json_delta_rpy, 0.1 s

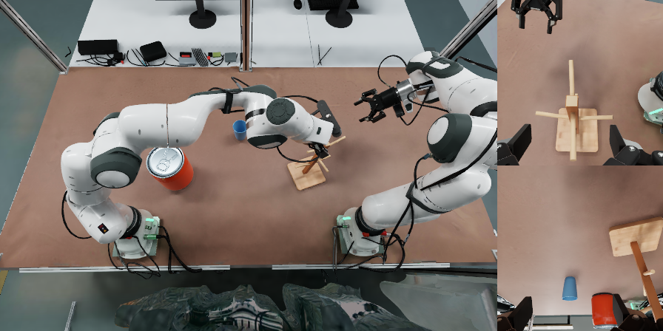R 469 -507 259, -6 73 -68, -100 -8 1, 89. L 239 -261 407, 19 -55 -81, -95 -33 0, 88. Camera -166 13 1167, 38 -1 -93, -1 -100 1

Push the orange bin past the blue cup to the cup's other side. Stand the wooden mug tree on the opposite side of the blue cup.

{"left": {"grip": 1.00}}
